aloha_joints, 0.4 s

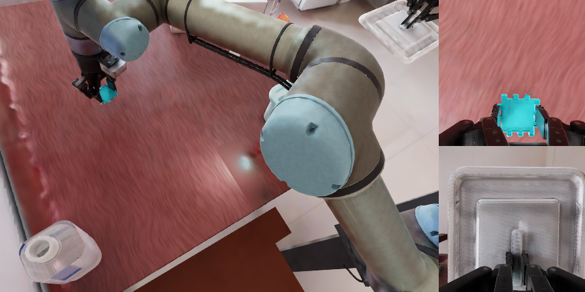R joints 111 -75 82 -98 -91 -84, 511 35 282, 2 -1 -100, -96 -27 -1, 13. L joints 125 -34 46 -103 -91 -3, 613 887 60, -1 -1 -100, -61 79 0, 47. Camera 105 848 686, 38 -30 -88, -34 -93 17
[2.175, -0.585, 0.804, -1.790, -1.580, -0.045, 0.54, 1.945, -1.317, 1.429, -1.708, -1.591, -1.459, 0.15]

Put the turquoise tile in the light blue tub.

[2.008, -0.803, 1.053, -1.829, -1.580, -0.134, 0.08, 1.945, -1.317, 1.429, -1.708, -1.591, -1.459, 0.01]
